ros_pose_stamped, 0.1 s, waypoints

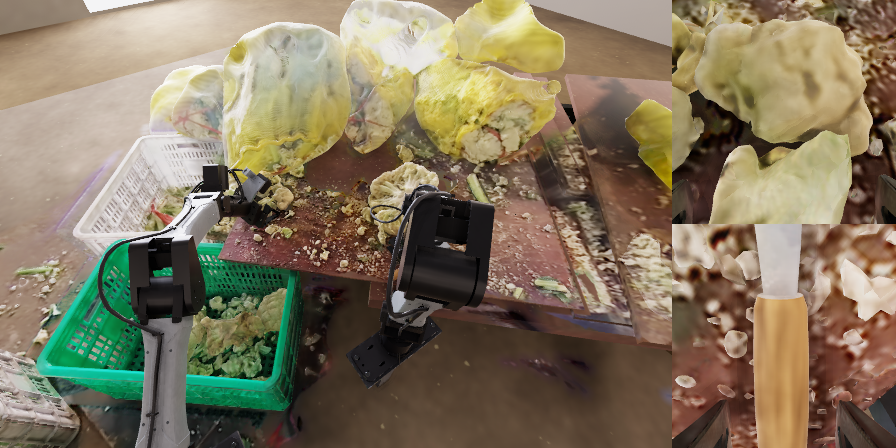R 125 -366 351, 1 0 -100, -100 10 -1, 51. L 512 -166 352, 18 -75 -63, -97 -24 2, 83. Camera -111 7 1042, 52 -35 -78, -55 -83 1
right_pose: {position: {x: 0.1247, y: -0.3663, z: 0.3505}, orientation: {x: -0.673, y: 0.740, z: -0.002, w: 0.002}}
right_gripper: {position: 0.0507}
left_pose: {position: {x: 0.5121, y: -0.1655, z: 0.3518}, orientation: {x: 0.714, y: -0.554, z: 0.333, w: 0.269}}
left_gripper: {position: 0.0828}

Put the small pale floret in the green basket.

right_pose: {position: {x: 0.1253, y: -0.3659, z: 0.3501}, orientation: {x: -0.673, y: 0.740, z: -0.003, w: 0.004}}
right_gripper: {position: 0.0426}
left_pose: {position: {x: 0.5126, y: -0.1654, z: 0.3525}, orientation: {x: 0.717, y: -0.552, z: 0.332, w: 0.267}}
left_gripper: {position: 0.0740}
